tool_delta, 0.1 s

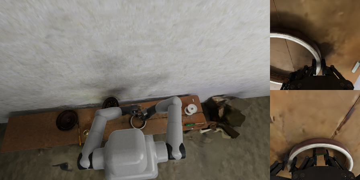R 55 1374 258, -8 100 -5, 54 0 -84, 17. L 3 1374 308, 14 99 2, -9 -1 100, 11. Camera 1393, -1 92 39, 100 1 0

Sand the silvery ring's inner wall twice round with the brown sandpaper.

R500500500500500500483 L500498500501500500489
